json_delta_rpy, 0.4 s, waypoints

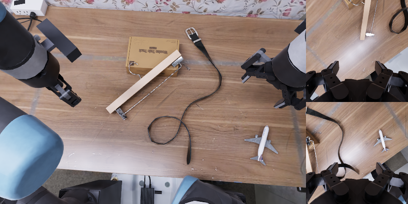R 329 -258 312, -1 0 -100, -68 -73 1, 85. L 334 222 287, 4 -1 -100, -68 -73 -2, 79. Camera 153 -4 748, 31 1 -95, 2 -100 0

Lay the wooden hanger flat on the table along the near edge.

{"right": {"position": {"x": -0.1, "y": 0.0, "z": -0.1}}, "left": {"position": {"x": 53.5, "y": -106.3, "z": -105.4}, "rotation": {"roll": 3.0, "pitch": -10.4, "yaw": -3.9}, "grip": 0.70}}
